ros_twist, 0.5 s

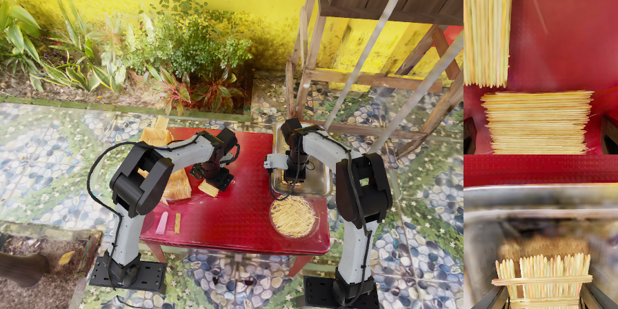R 361 -171 21, -2 -1 -100, 100 -4 -2, 49. L 317 101 13, -1 0 -100, -43 -90 0, 89. Camera -94 17 919, 50 2 -86, 8 -100 2

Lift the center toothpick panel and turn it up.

right_twist: {linear: {x: -0.001, y: 0.000, z: 0.000}, angular: {x: 0.00, y: 0.00, z: 0.00}}
right_gripper: {position: 0.045}
left_twist: {linear: {x: 0.000, y: -0.001, z: 0.001}, angular: {x: 0.01, y: 0.00, z: -0.01}}
left_gripper: {position: 0.072}
